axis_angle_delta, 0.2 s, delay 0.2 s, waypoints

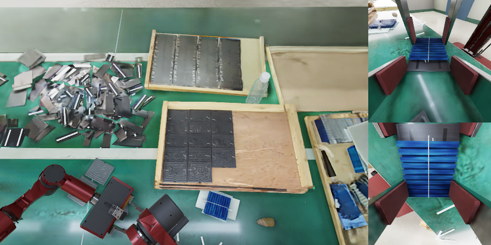R 388 99 22, 0 0 -100, 88 -48 0, 60. L 422 161 17, -42 -78 -46, -88 47 0, 66. Camera 404 8 804, 42 1 -91, 1 -100 -1

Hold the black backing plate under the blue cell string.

right position: 0.3 0.5 -0.2; rotation: 0.70 0.65 -0.31 0.4; gripper: 5.3
left position: 0.0 0.0 0.0; rotation: 0.33 -0.46 0.83 0.4; gripper: 5.7
